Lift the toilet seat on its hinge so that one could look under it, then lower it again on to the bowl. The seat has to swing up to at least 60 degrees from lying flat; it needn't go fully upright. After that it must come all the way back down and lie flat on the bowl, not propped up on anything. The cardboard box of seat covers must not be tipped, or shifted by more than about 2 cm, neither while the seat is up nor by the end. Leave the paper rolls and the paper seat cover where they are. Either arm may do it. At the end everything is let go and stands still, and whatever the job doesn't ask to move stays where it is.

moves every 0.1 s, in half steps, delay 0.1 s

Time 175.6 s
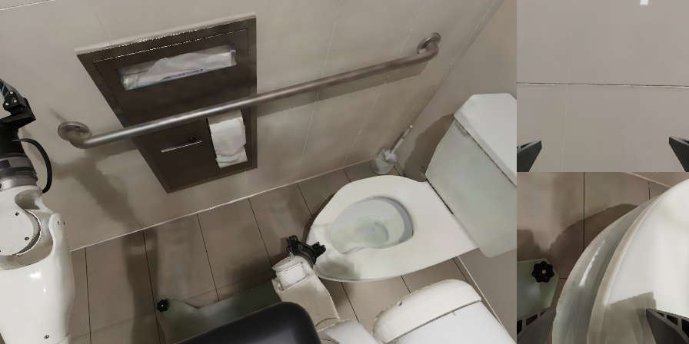C563 R546777317530583547584453528056e544657232 L366604354458465584590494542085e418649217

R494526500
R494520500
R494516500499500504500
R496514501
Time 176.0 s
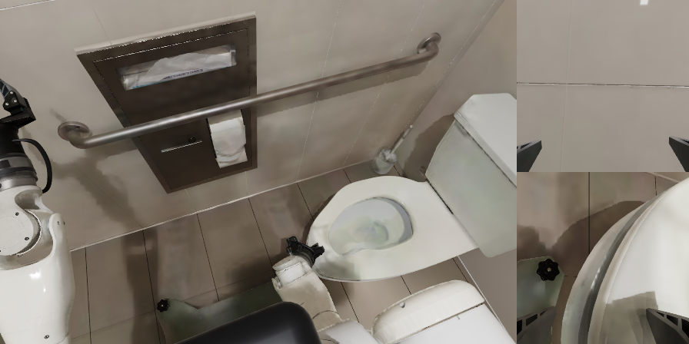C563 R546781317530584546585455528056e542657236 L366604354458465584590494542085e418649217

R496510501
R496508501
R496506499
R496506494
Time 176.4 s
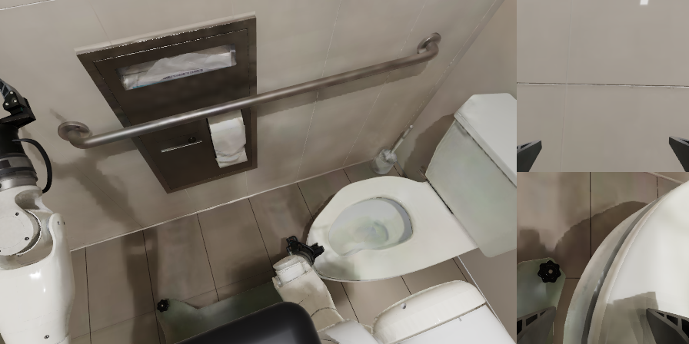C563 R546782318530584546585455528056e542657238 L366604354458465584590494542085e418649217

R496506494
R496506494
R496506492
R496506492
R496506492
R496506492
R496506492
R496506492
R496506492
R496506492
R496506492
R494488492497500503506
R493468491497500503506
R488438504501500503519
R481422512501498503516
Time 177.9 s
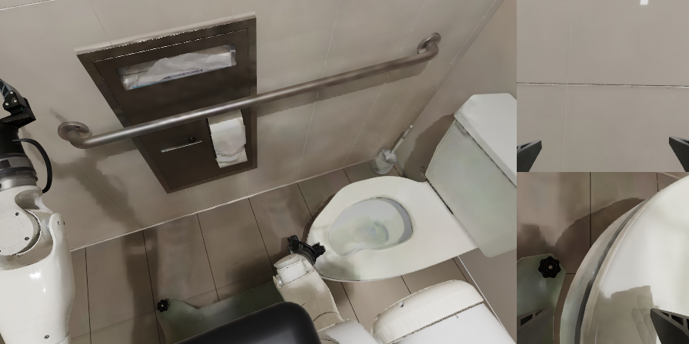C563 R546778317530585544585456528065e544657234 L366604354458465584590494542085e418649217

R483410519503498503514
R487404525503500503508
R489422524
R490440522
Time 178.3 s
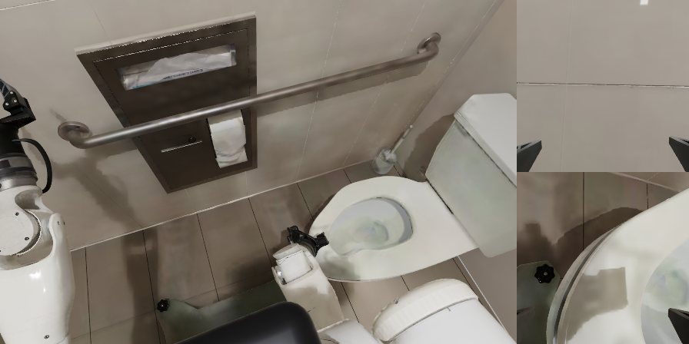C563 R545760320529585545585456528083e546655225 L366604354458465584590494542085e418649217

R492470510
R492490504
R492500497
R492500499
